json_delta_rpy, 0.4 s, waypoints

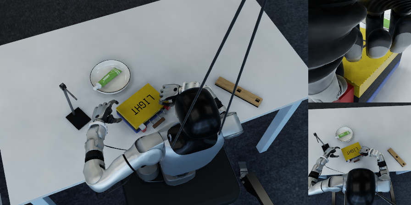R 265 -13 51, -34 25 -91, 46 89 7, 0, tips -42 85 123, -38 98 122, -32 75 77, -47 78 73, -57 80 60. L 248 196 122, 10 -76 -64, 97 -6 22, 58, tips 9 63 135, 7 135 131, 14 82 77, 29 84 75, 42 84 66. Camera -418 243 1305, 49 -14 -86, -28 -96 0

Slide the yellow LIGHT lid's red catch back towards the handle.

{"right": {"position": {"x": -3.4, "y": 6.5, "z": -1.0}, "rotation": {"roll": -0.1, "pitch": 0.1, "yaw": -0.3}, "thumb": {"thumb_x": 0.1, "thumb_y": -0.4, "thumb_z": 0.3}, "index": {"index_x": 0.0, "index_y": 0.3, "index_z": 0.2}, "little": {"little_x": 0.0, "little_y": 0.0, "little_z": 0.1}}, "left": {"position": {"x": 10.5, "y": 7.6, "z": 13.5}, "rotation": {"roll": 3.0, "pitch": 9.0, "yaw": -6.5}, "grip": 0.73, "thumb": {"thumb_x": 0.1, "thumb_y": 0.4, "thumb_z": -0.1}, "index": {"index_x": 0.2, "index_y": -0.5, "index_z": 0.1}, "little": {"little_x": 0.0, "little_y": 0.0, "little_z": 0.1}}}
